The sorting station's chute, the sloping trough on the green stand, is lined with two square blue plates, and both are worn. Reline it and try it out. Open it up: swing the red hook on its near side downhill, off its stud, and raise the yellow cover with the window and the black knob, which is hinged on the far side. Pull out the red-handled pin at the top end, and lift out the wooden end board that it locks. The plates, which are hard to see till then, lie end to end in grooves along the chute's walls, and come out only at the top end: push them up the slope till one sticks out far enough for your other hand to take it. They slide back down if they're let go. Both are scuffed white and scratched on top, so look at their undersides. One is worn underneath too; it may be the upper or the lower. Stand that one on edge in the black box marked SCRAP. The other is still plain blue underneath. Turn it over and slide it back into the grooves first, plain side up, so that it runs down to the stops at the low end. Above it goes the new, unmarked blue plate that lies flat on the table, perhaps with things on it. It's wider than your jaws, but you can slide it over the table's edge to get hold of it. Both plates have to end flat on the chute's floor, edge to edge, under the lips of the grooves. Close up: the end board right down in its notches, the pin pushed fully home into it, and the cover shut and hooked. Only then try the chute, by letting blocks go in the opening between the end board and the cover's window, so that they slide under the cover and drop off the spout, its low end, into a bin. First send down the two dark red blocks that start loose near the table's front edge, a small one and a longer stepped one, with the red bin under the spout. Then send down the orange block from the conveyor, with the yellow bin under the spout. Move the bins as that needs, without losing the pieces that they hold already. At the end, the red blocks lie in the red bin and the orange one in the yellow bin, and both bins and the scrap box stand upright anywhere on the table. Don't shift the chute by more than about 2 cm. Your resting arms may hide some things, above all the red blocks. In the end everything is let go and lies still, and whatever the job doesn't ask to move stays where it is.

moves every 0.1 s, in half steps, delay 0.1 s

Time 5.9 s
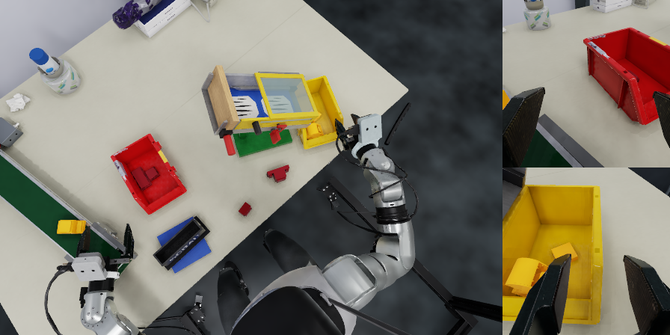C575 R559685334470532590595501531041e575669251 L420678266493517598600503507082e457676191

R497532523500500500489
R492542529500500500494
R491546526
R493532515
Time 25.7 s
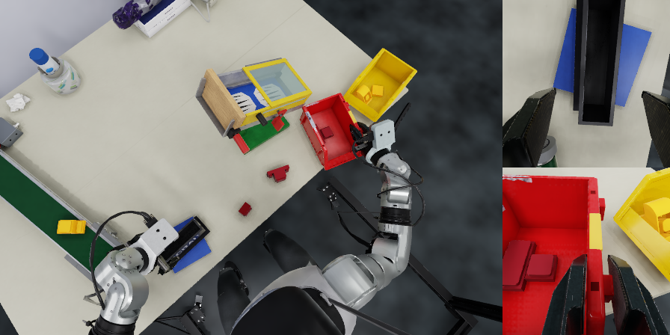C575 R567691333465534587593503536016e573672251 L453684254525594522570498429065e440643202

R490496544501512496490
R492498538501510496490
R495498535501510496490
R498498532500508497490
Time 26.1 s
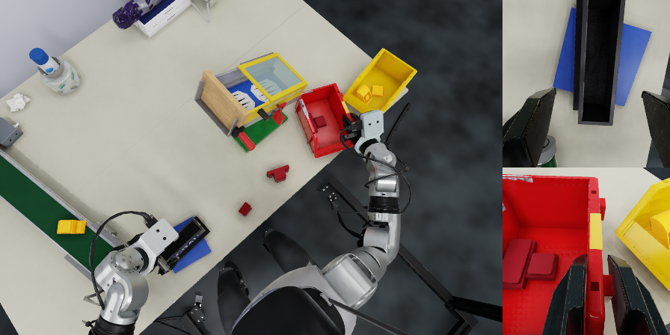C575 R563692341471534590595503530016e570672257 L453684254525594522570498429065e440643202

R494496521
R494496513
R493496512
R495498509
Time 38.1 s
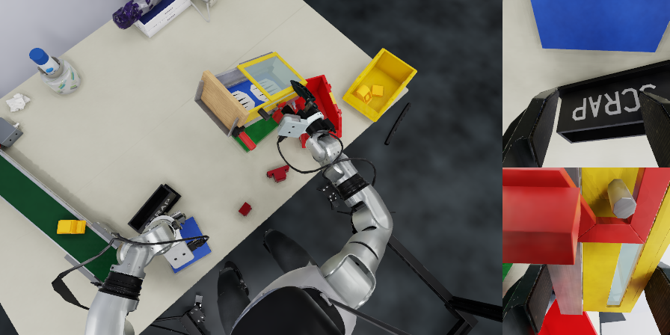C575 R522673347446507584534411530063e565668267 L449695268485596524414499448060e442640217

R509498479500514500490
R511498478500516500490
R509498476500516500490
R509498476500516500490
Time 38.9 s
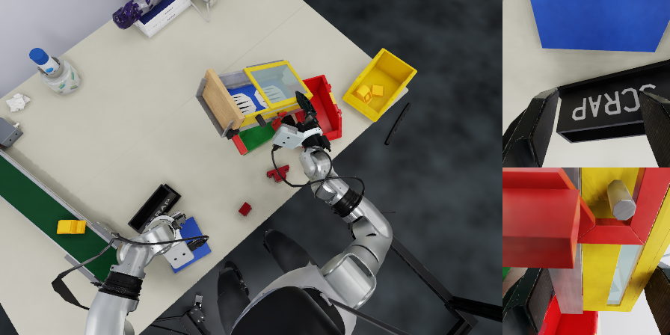C575 R524673340462507592539411523063e566672263 L449694268485596524414499448060e442640217

R507498475500518500490
R506498477500518500490
R505498475503516500490
R504498483503510500490
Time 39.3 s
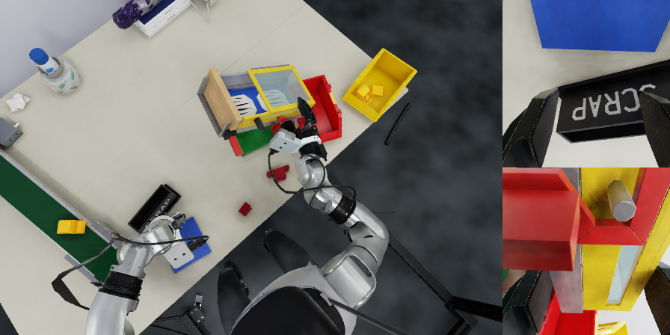C575 R525673336471508596541411520063e564674261 L449694268485596524414499448060e442640217

R503498484503510500490
R501498483501510498490
R502498481501510498490
R502498481501510498490
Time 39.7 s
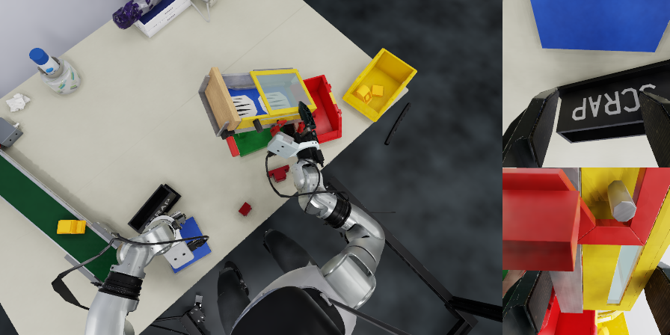C575 R526673334477508597542411517063e563675261 L449694268485596524414499448060e442640217

R501498480503512500490
R501498480503510500490
R500498487503506500490
R499498492
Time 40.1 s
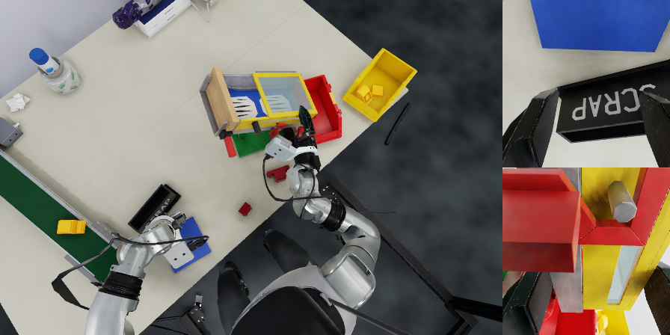C575 R526673332483508598543411515063e561676261 L449694268485596524414499448060e442640217

R498498493
R498498493
R497498495
R498498496
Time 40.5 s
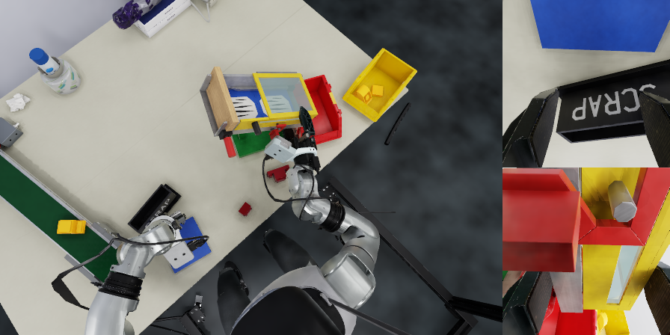C575 R526673332483508598543411514063e561677261 L449694268485596524414499448060e442640217

R498498496
R498498496
R498498496501500498519 L496530507
R498498496501500498519 L493558512
R498500496500500500516 L490560512
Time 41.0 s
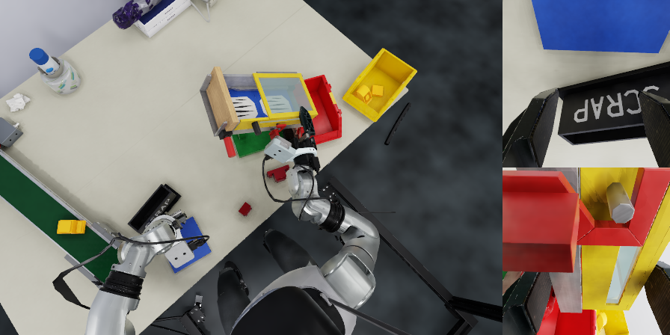C575 R526673331483506598543411513078e561677261 L449698269486596524414500449060e443641218

R501506498 L489548504
R501504498 L494542501
R505502475 L502532491
R509500454 L508520484
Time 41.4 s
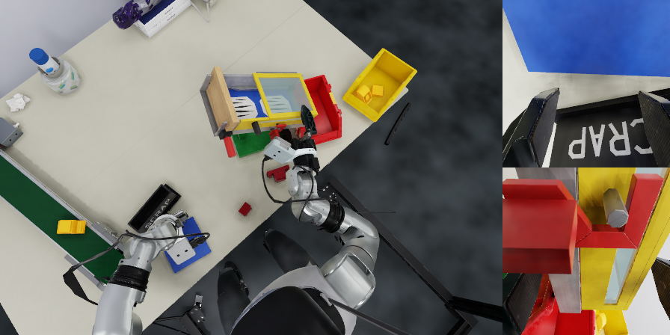C575 R526673330483507598543411514080e561677260 L448706270485596524415499448060e443645218

R509498438503498503500 L518510465498492499500
R508496437505498507500 L525508451498486499500
R506502443512494517500 L533504444500482497500
R503504448518490528500 L540504442498480496500
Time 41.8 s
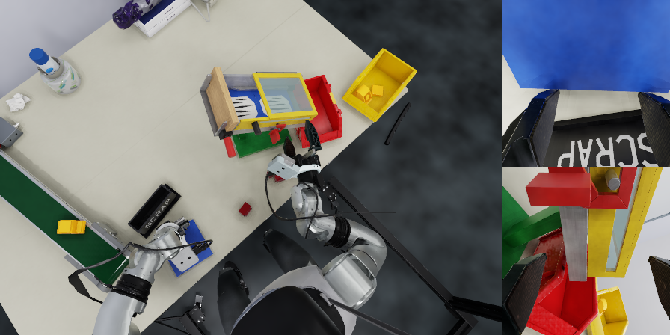C575 R528674319482505598546412512080e565678251 L450706263482596523419498442060e442647213

R501508454519486536500 L541504443498480496500
R499504460519482544500 L540504445500482497500
R502508463512482546460 L536504452500488497500
R503510464508482548460 L533504463
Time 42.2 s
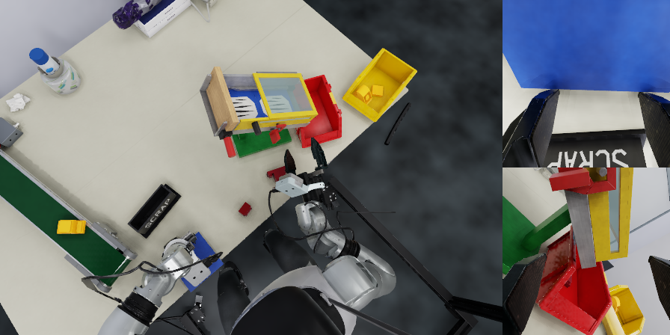C575 R529676311475490596563423508067e569678238 L455706254480596521426499433060e441648207

R504510467505484548469 L518476484
R505512468499484548488 L504450498
R506514471495484547500 L502458501
R509514474492484548500 L508486494497500495500
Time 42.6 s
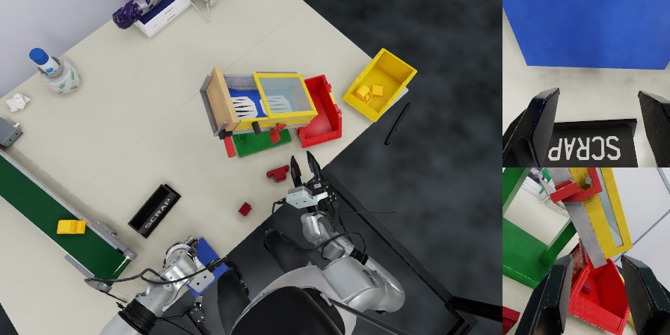C575 R529677306470480593580442513037e571676231 L456700253478595522426499432060e441646206

R508512478489486548500 L509504492497500495500
R508510481486488548500 L506504492
R505508484482490547500 L506506492
R503510487481488546500 L506506492
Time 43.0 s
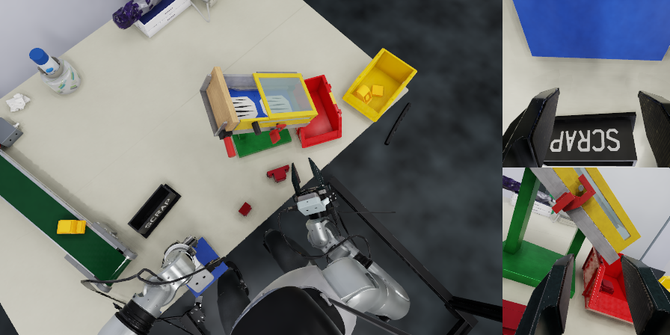C575 R530678303468476592591466523037e572674229 L456699253479595522427499432060e441645205

R499508492478488546500 L507506495
R497508495476490545500 L504504498
R491504498473492543500 L501502498
R486498501472492544500
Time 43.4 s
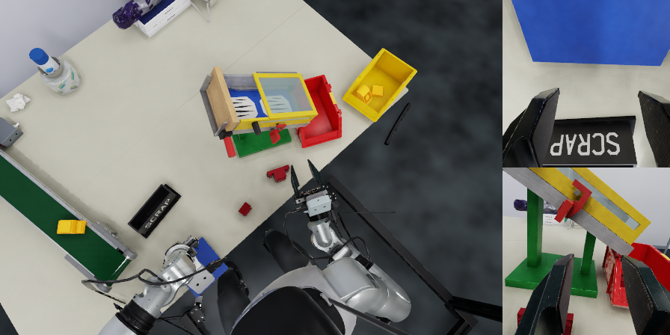C575 R529678302468478592595493531037e572674228 L457700252480596521426500432060e441645205

R480496509470492543500
R474496513467492540500
R466492519465494536500
R467490522466496532500
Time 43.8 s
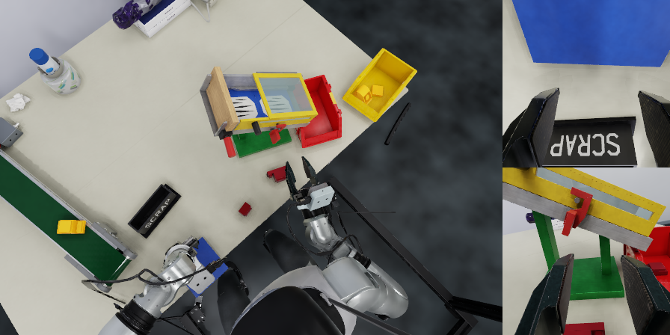C575 R524676305469485594592520534037e571676231 L457700252480596521426500432060e441645205

R473494517473496524500
R480500512476498517500 Le499490504
R481500510480500512500 Le499488504
R482498509484498510500
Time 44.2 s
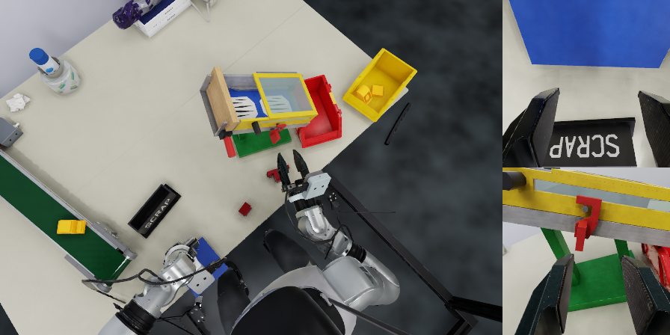C575 R519673308469493595588536531037e569678237 L456700252480596520427499432060e441645205

R487502507485498509500
R488502506487498507500
R487500507487500507500
R487500507489500507500
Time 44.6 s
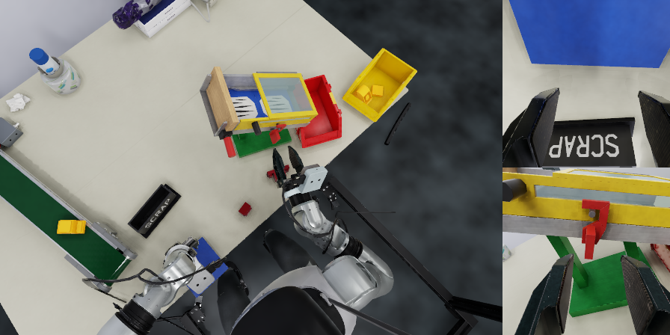C575 R517672310470498595587541529037e567680241 L457700252480596520427499432060e440644206

R488500506489498507500
R493504502492498504500e505496517
R496506499493498502500e507494511
R497506497
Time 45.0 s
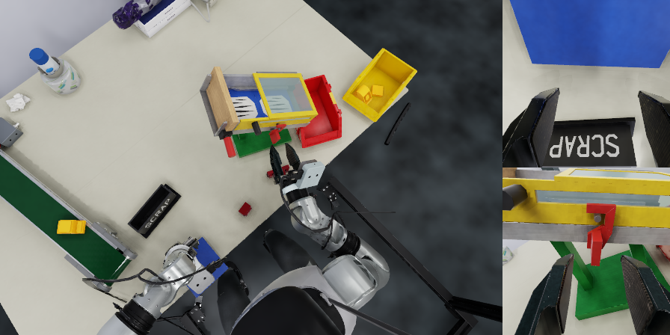C575 R516671311470500595586543528037e566680244 L456700252480596520427499432060e440644206

R495508496495498503500
R497506497
R497506497
R498506499
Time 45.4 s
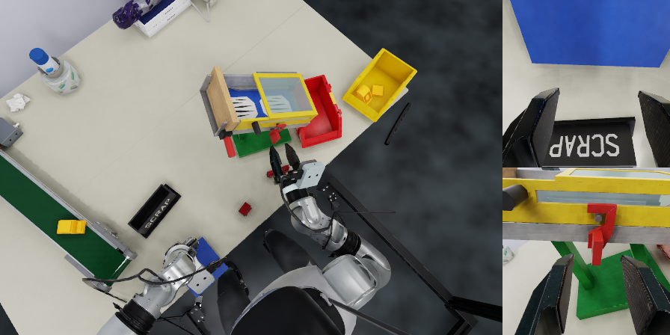C575 R515672311469501595585545527037e566680244 L456700252480596521427499432060e440644206

hold
hold
hold
hold
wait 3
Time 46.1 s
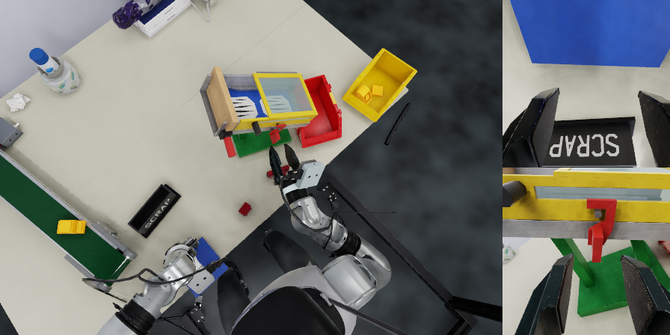C575 R515672311469501595585545527037e566680245 L456700252480596521427499432060e441644206

R492500522502500501485 L496512507
R485500544503500503485 L494524513
R488500537502500501492 L493534512
R499502520 L493540505
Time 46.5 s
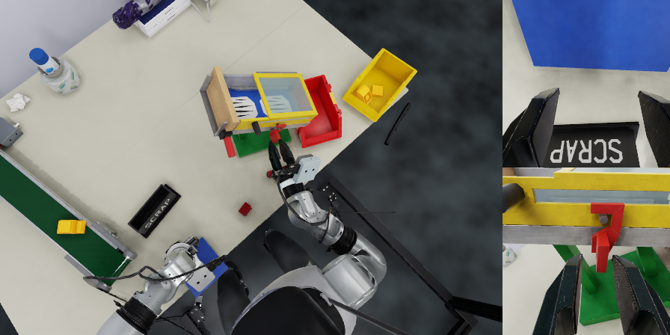C575 R513672315468500595584546528023e565680247 L457703254482596520427500432060e441645207

R503500505500502500477 L500528497
R500498503502500501477 L505514491
R500496503503500500491 L502504494
R500496503503500500493 L497502495
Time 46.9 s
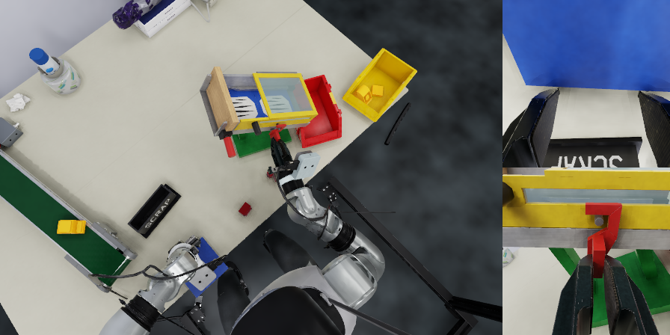C575 R513673316469501595584546528008e564680248 L457706253482596520427500432060e441647207

R500496503503500500493 L500504490
R500496503502500501493 L510504482
R500496503497500513493 L509492489
R500496503493500525493 L502482494
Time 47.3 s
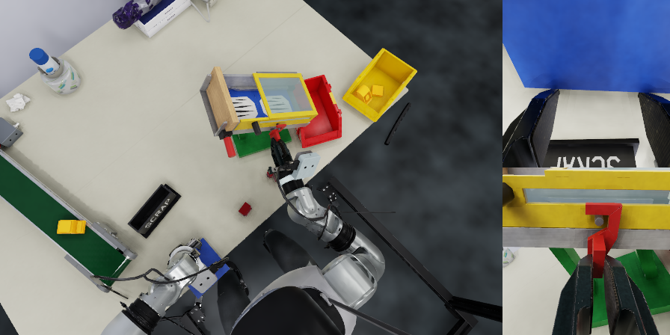C575 R513673316468501595584547528008e564681248 L458706251481596521427500432060e441647206

R500496503490500531493 L497478500
R500496503493500528493 L499480502
R500496503494500523493 L499482502
R500496503495500522493 L499482502
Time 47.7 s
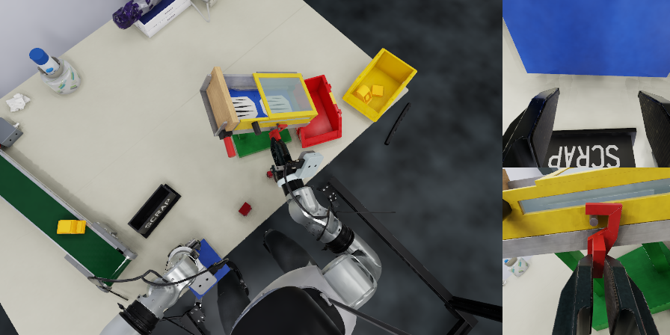C575 R513673316468501595575562525008e562682246 L457703251481596521427500432060e441645205

R500496503495500522493 L499482502
R500496503495500522493 L499484502
R500496503484500549493 L499490502
R500496503475500575493 L502496501
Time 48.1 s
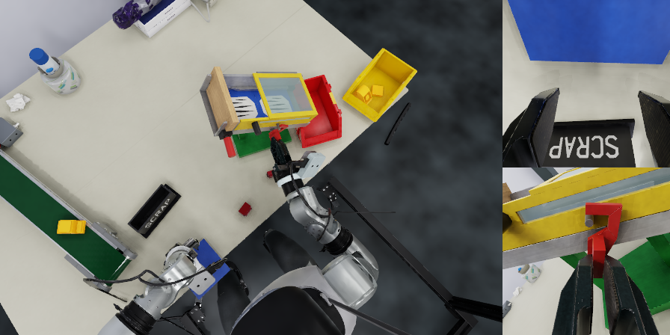C575 R513673316468500595564574521008e560683243 L457700252481596521427500432060e440644205

R500496503469500596493
R500496503468500600493
R500496503480500566493
R500498503490500531493
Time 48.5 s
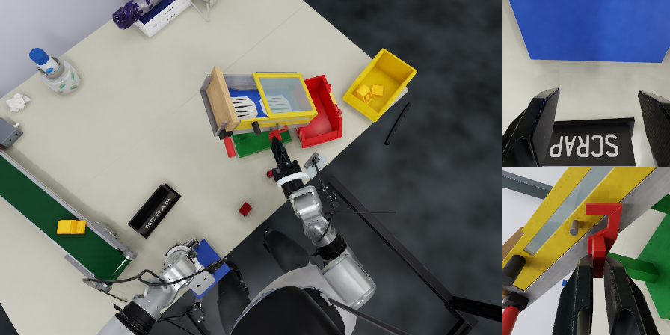C575 R513672316469500595516599505008e555686240 L457700252481596521427500432060e440644205

R499498502498500506493
hold
hold
R499498502500500503519
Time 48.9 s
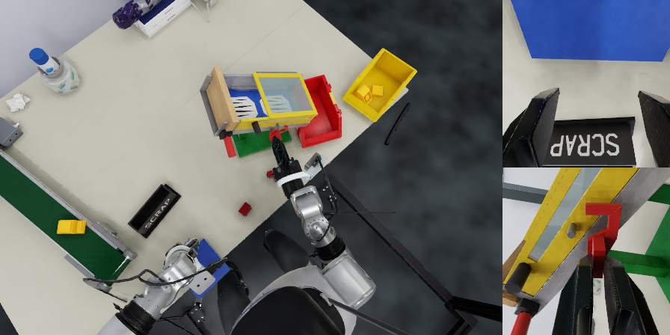C575 R513672316468500595514599504008e554686239 L457700252480596521427500432060e440644205

R499498502500500503519
R497498500500500503514
R497498497
hold
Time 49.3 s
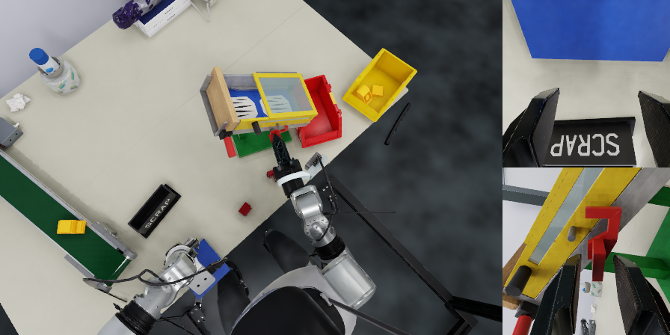C575 R513672316469500595513599504025e554686239 L457700252481596521426500432060e440644206

hold
hold
R505498475501500493500
R509498454501502486500
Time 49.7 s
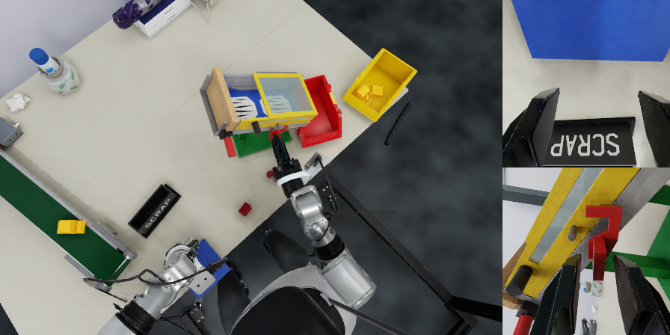C575 R513672315469501595513599504025e555686238 L457700252481596521426500432060e440644206

R505490455506504471500
R495484468508506462500
R491482480511508455500
R491482482512508453500
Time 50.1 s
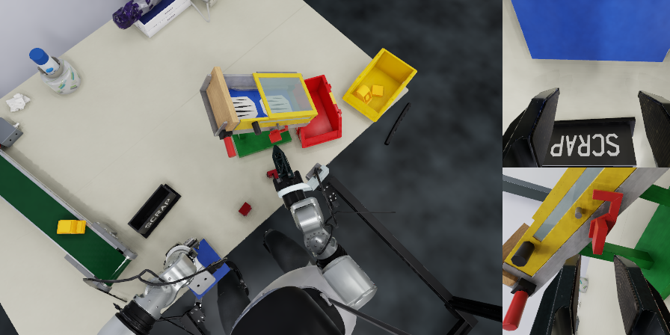C575 R513671308472504596532595505025e555686235 L457700252481596521426500432060e440644206

R491480485515508453507
R490478487517508454507
R488474490519508454500
R485474493521506455500
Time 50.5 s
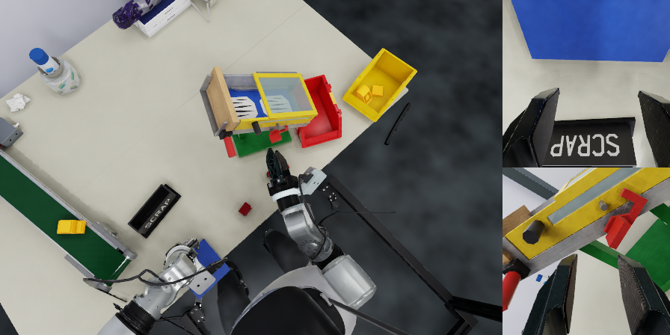C575 R511667306477502597556582512031e554686239 L457700252481596521426500432060e440644206

R484472497523506456500e500498544
R484472500524508458500e501496547
R483470502529508462500
R482472506532510464500
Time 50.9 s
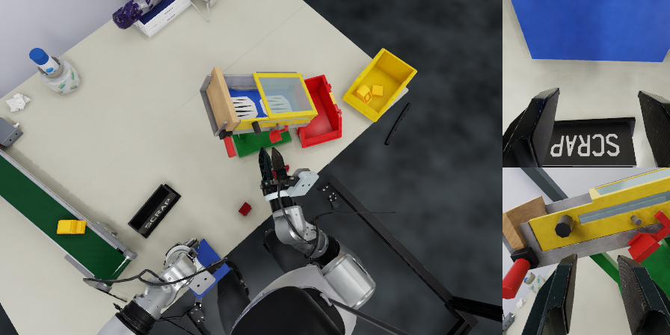C575 R508661306478492597574563522031e553686246 L457700252481596521426500432060e440644206

R481474510535512469500
R480474515539516478500
R483484515537518489500
R489492514536518501500
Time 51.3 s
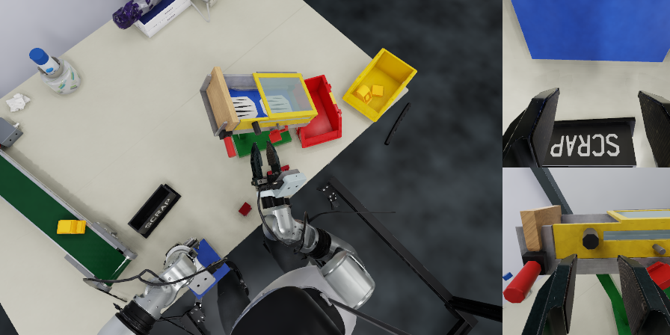C575 R504657308483474595584547528031e550686249 L457700252481596521426500432060e440644206

R492498509529514506500
R496496505517508504500
R499496502510504500500
R500496500
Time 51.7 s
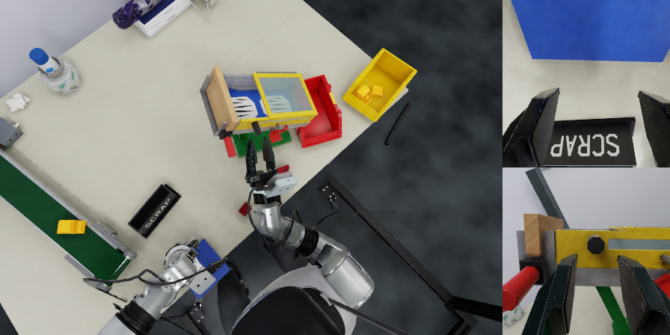C575 R503657310489463592584546528031e547686249 L457700252481596521426500432060e440644206

hold
R498496499
hold
hold
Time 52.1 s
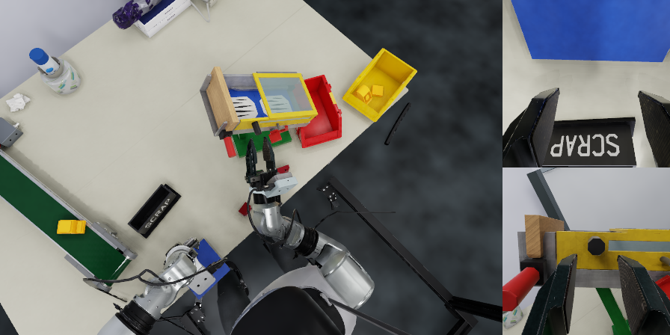C575 R503657310489462592584545528031e547686249 L457700252481596521426500432060e440644206

hold
hold
R498494512499500502494 L512482517509506489500
R498490524499500502494 L525464533519510477500
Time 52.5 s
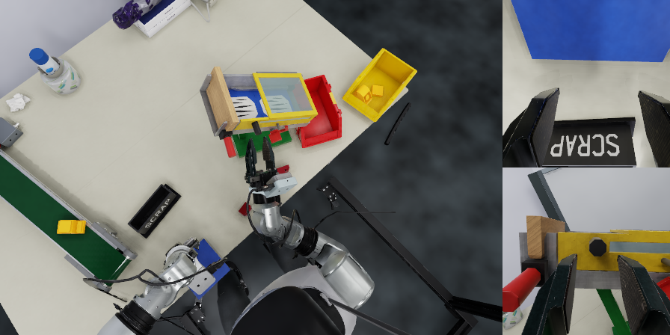C575 R503656310490461592584545529030e547686250 L457699252482596522426501433060e440643205

R496490533 L533448545525512466500
R498492534 L536440550525512463500
R501496524 L525456536517510475500
R503500513 L522454536516508477500
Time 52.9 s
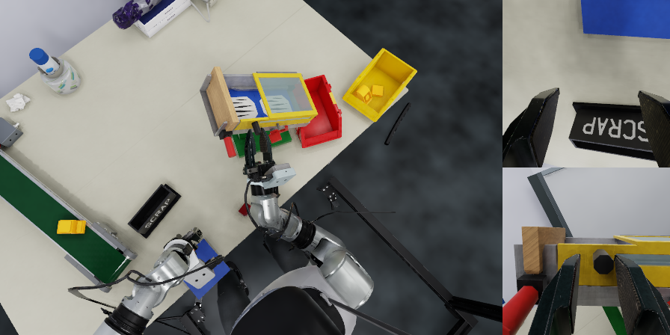C575 R502654315490462592584546528026e545686253 L463691260501593536423524440060e440640204

R502502507 L523446542519508474500
R502502504 L521446543516508474500
R502500504498498499474 L523444545516508474478
R502500501500498500474 L523438547516508474478
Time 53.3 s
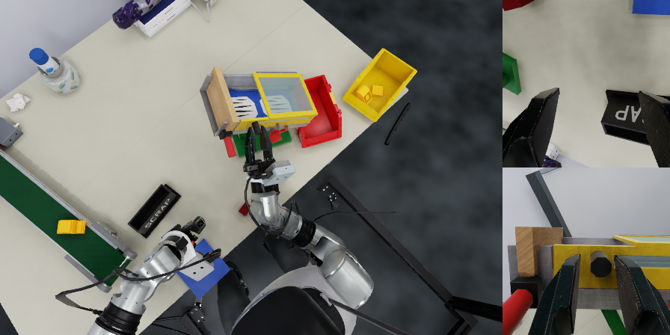C575 R503655316490463592584546528014e545686254 L467683267515589543425539447051e440638206

R500498500500498500487 L522432552517506473488
R500498500500500500487 L523430555517506473500
R500500500500500500487 L521430556517506473500
L521428556517506473500
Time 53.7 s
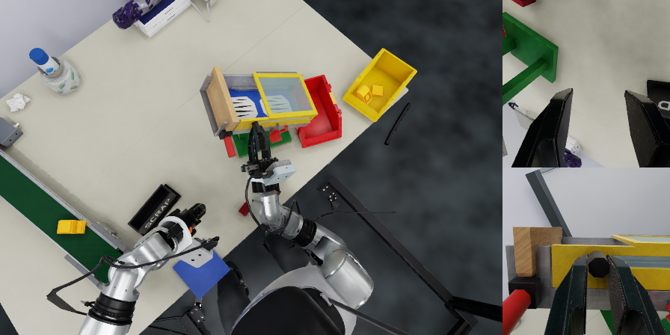C575 R503655316490463592584546528014e545685254 L471673276530581550429554455039e441637211

L514446540512504479500
L516446541513504477500
L519440549517504475500
L524432559520506472500
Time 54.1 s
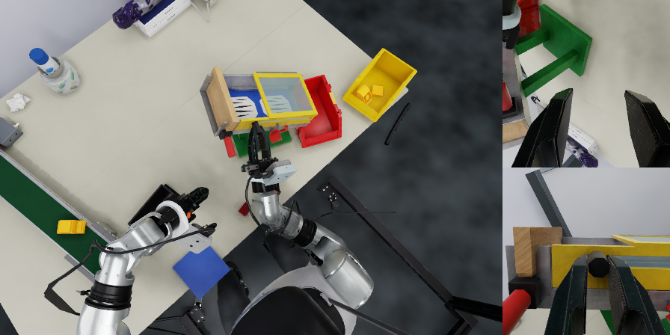C575 R503655316490463592584546528014e546685254 L475665283542573554435566462039e443637217

R512474502502500501490 L528432564524506468500
R526450503503502503490 L534432569528506463500
R535428513507504504490 L535446565529504464500
R542412521513506506490 L530460558530502470500
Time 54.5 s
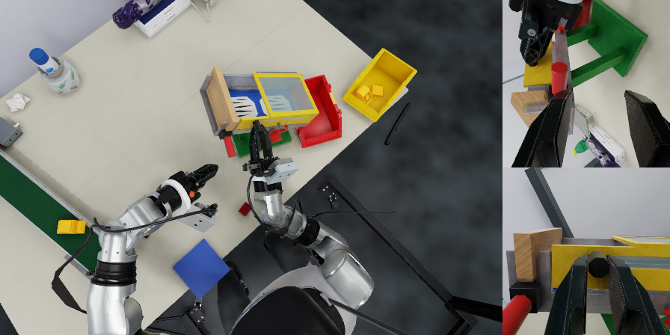C575 R505651316488464593585545528014e546684256 L482656295558555560449582474039e446638225

R533428519511506506490 L520474539523502478500
R527436527506504505490 L506482521514500489500e508516512
R527430537509506505490 L498486509507500495500
R523438535509504505490 L499486504
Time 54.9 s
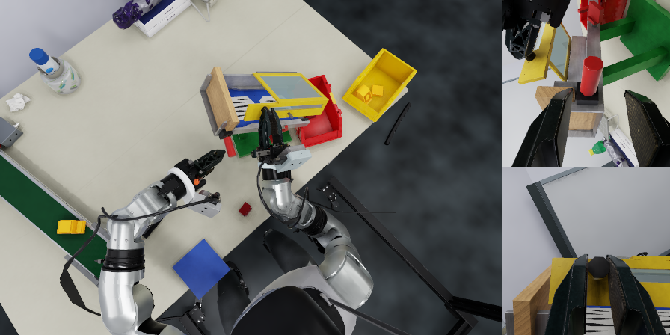C575 R509639321492459591584546528014e546681263 L484654300563544564457589482039e448641228

R517446542497498500490 L499488502
R515444551487492497490 L499488502
R511458540487494497490 L500488500
R507470539481490495490 L500490500
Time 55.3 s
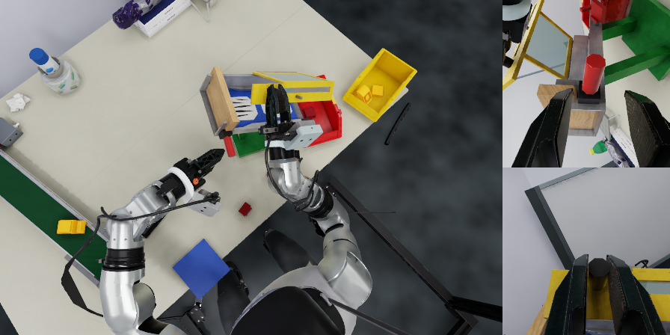C575 R511630329488464593585545528014e546674272 L484654300563543564457589483039e448642229

R505468545474486494490 L500494500
R503466557466482491490 L500494500
R499470558462480490490
R498476560462480490490
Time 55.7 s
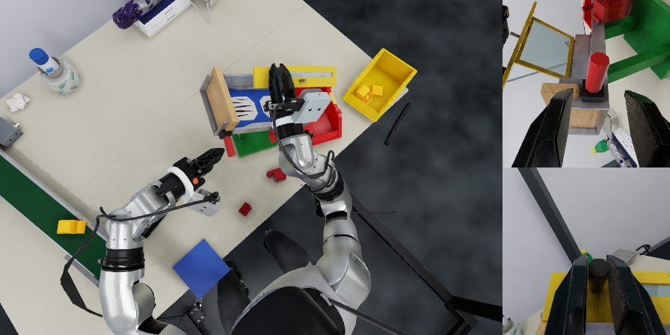C575 R511625337478482596585545528014e545663280 L484653300563543565457589483039e448641229

R493480562462478490490
R490486559464480491490
R490490554468482492490
R493494541475486495490
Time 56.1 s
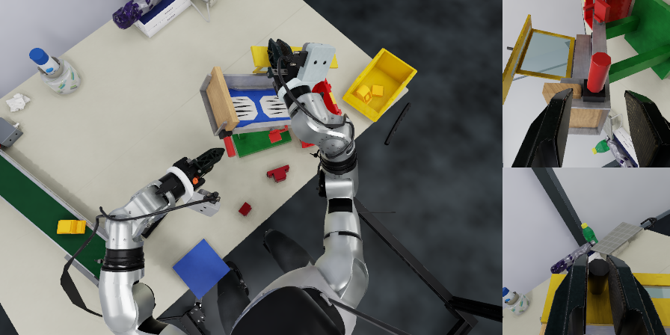C575 R510622347466505594585545528014e544649285 L484653300563543565457589483039e448641229

R495496535480490496490
R494498529486494499490
R496498527488496498490
R497498523491496498490
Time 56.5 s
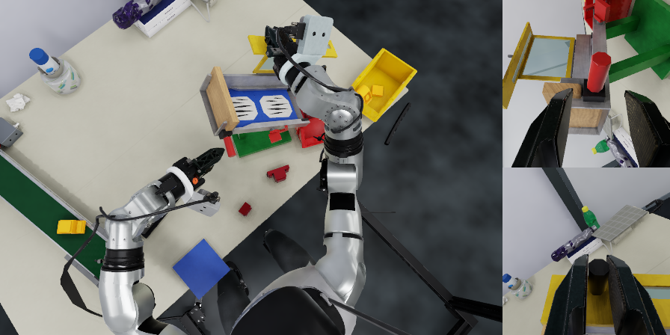C575 R508622351461515591584546528014e543640286 L484653300563543565457589483039e448641229

R496498520491496498490
R496498517493496499490
R498498519493496499490
R499498517493498499490
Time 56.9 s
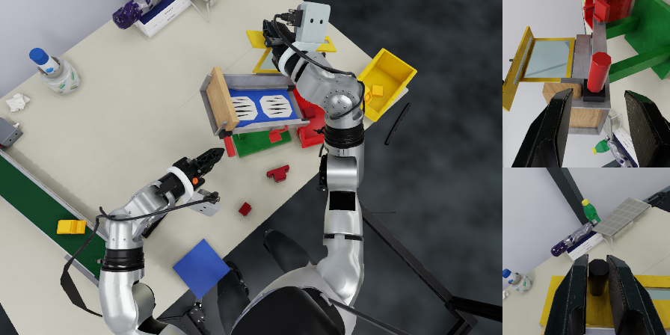C575 R507622354459520589584546529014e541634286 L484653300563543565457589483039e448641229

R500498513
R502498507
R503498503
R503496503
